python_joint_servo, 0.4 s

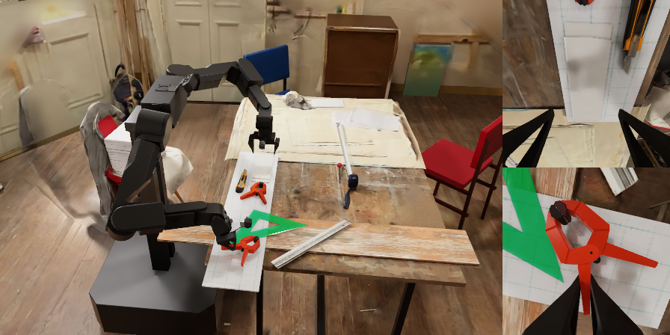R joints 9 59 14 -113 -55 -15 63, 307 -372 52, 31 7 -95, 20 -98 0, 13. L joints 76 -48 -102 100 62 -34 -66, 373 218 103, 0 0 -100, -100 2 0, 97. Camera 502 -1548 1223, -9 82 -56, 99 11 0
right.servo_j([0.165, 1.038, 0.249, -1.969, -0.958, -0.269, 1.100])
right.gripper.move(0.013)
left.servo_j([1.323, -0.838, -1.772, 1.742, 1.086, -0.590, -1.151])
left.gripper.move(0.097)

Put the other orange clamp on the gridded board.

right.servo_j([0.169, 1.022, 0.266, -1.920, -0.945, -0.255, 1.074])
right.gripper.move(0.000)
left.gripper.move(0.098)
